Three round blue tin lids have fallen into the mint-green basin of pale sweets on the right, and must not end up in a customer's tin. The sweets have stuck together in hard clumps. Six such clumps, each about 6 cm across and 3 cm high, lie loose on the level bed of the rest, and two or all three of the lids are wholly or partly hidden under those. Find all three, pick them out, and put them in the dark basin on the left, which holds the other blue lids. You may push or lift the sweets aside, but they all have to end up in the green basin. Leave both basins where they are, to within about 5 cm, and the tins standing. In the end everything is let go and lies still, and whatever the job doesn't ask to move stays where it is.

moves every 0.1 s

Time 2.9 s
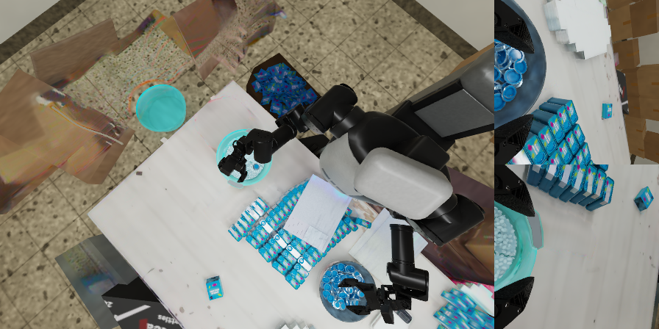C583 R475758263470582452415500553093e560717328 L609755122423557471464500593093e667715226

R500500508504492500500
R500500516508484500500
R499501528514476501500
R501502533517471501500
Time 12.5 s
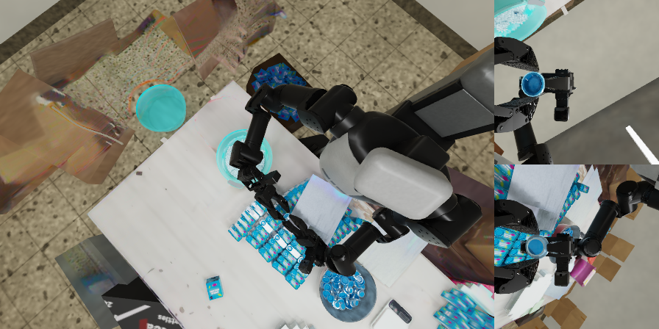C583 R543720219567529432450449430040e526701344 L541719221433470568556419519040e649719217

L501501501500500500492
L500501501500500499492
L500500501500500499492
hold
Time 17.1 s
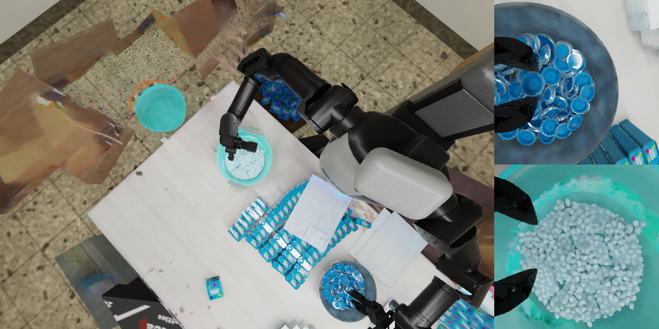C583 R479785305500600500481500402071e519675364 L633778112467594505465482592040e683684179

R499511500 L500507500
R501516499 L500513500
R501518499 L500518500
R501513499 L500516501500500501490
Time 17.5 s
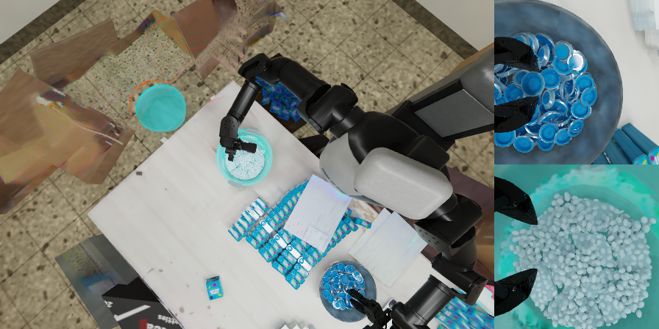C583 R478790305500600500481500402071e520678362 L633783112466594505465482592040e681686179

R501508499 L500512501
R501504499500500500460 L501506500500500500521
R502502499500500500460 L501503501500500500521
R502501499500500500465 L501502502501500500516
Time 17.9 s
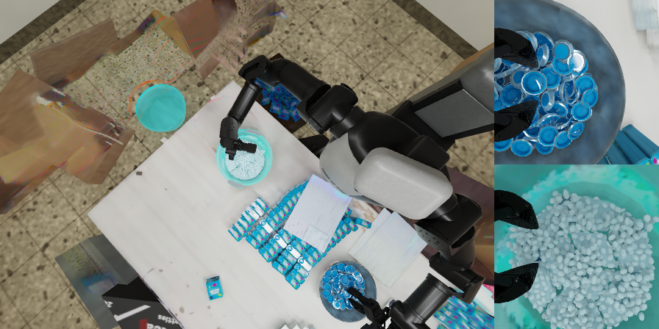C583 R478792305500600501481500402054e520680361 L633785112465594505465482592055e680687179

R502501499500500500476 L501501502500500500506
R502501500500500500477
R502500500500500499477
hold
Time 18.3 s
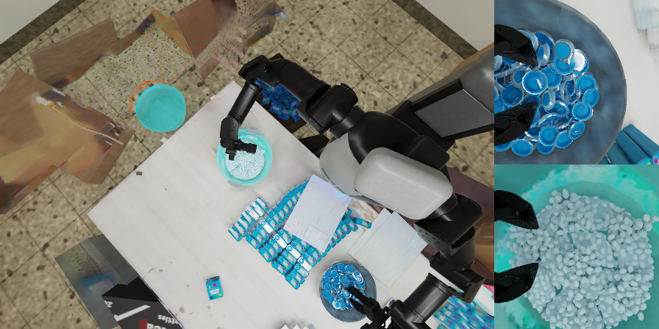C583 R479792304500600500481500402053e520680361 L633785112465594505465482592058e680687179

hold
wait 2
R500490500 L498490501
R500480500 L497479502
R496468495499497501490 L495462502
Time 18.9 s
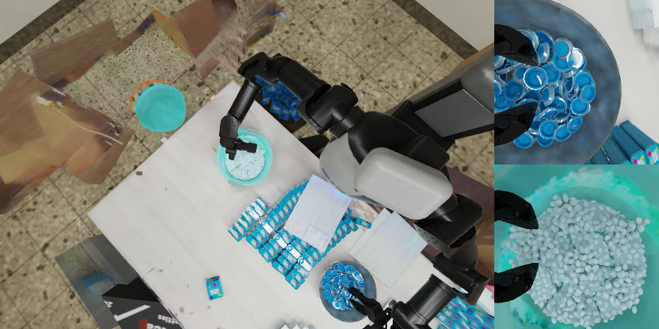C583 R479787304501600500482500402053e518677362 L632779113465594506465481592058e683685179

R496463490500493501490 L494451504
R493473474500482501490 L494456502
R492486460499474500490 L496467501
R489505460499476501490 L499485502
